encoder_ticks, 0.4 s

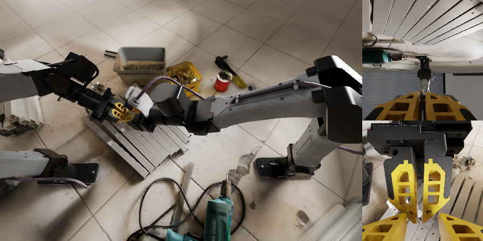R joints 74 112 71 20 0 0, 153 147 161, 25 90 -35, 96 -27 -1, 29. L joints -27 75 48 -48 54 -109, 156 172 144, -22 -79 -58, 96 -26 -1, 4. Camera -82 -4 559, 47 -2 -88, -3 -100 1
2895,3322,2859,2272,2054,2046,29,1743,2902,2591,1502,2657,805,4

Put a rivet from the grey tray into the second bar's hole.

2896,3325,2864,2273,2051,2044,28,1743,2902,2591,1500,2657,805,0
